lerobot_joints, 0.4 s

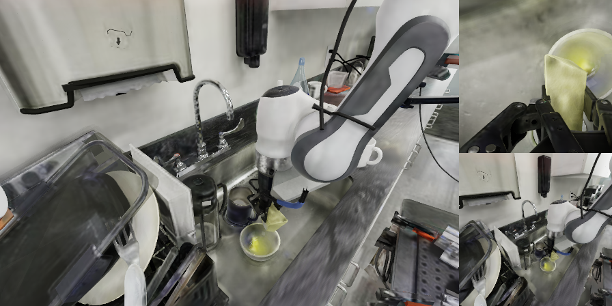R joints 7 19 7 -136 -7 154 45, 491 126 -20, 0 0 -100, 44 90 0, 37. Camera 313 523 453, 52 -67 -53, -80 -60 -4
{"j1.pos": 6.5, "j2.pos": 19.0, "j3.pos": 7.2, "j4.pos": -135.6, "j5.pos": -6.6, "j6.pos": 154.3, "j7.pos": 44.5, "grip.pos": 42}

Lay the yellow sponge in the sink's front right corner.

{"j1.pos": 6.7, "j2.pos": 19.3, "j3.pos": 7.2, "j4.pos": -135.4, "j5.pos": -6.3, "j6.pos": 154.4, "j7.pos": 44.5, "grip.pos": 0}
